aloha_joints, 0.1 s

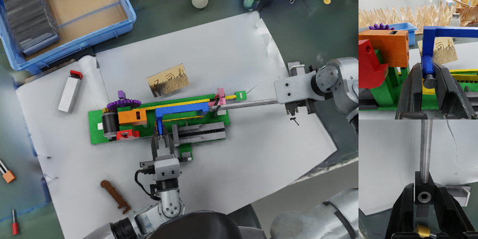R joints -58 -89 58 13 21 3 72, 250 -307 81, 3 17 -98, 99 -16 0, 20. L joints -32 34 -75 -19 -22 -4 71, 270 13 88, 99 -16 -1, -16 -98 -9, 14. Camera 155 4 824, 17 -5 -98, -30 -95 0
[-0.566, 0.596, -1.310, -0.324, -0.389, -0.073, 1.243, 0.17, -1.014, -1.558, 1.008, 0.231, 0.367, 0.044, 1.264, 0.24]

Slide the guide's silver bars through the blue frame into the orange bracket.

[-0.566, 0.596, -1.310, -0.324, -0.389, -0.073, 1.243, 0.00, -1.020, -1.554, 1.007, 0.215, 0.366, 0.062, 1.263, 0.00]
